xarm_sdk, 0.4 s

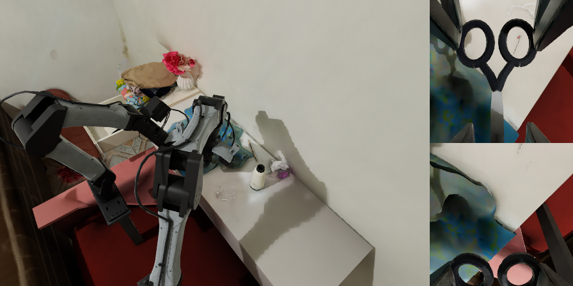R 323 81 226, -12 13 -98, -83 -56 2, 51. L 280 136 213, 43 -60 -68, -80 -60 3, 33. Camera 47 -360 935, 38 51 -77, 80 -60 0
right.set_servo_cartesian([323.4, 80.7, 225.7, 178.8, 10.1, -55.9])
right.set_gripper_position(440)
left.set_servo_cartesian([280.5, 135.6, 212.6, 177.8, -47.4, -51.2])
left.set_gripper_position(285)

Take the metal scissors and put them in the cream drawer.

right.set_servo_cartesian([323.4, 80.7, 225.6, 178.7, 10.1, -55.9])
right.set_gripper_position(82)
left.set_servo_cartesian([280.9, 137.7, 212.5, 178.3, -46.9, -51.1])
left.set_gripper_position(238)
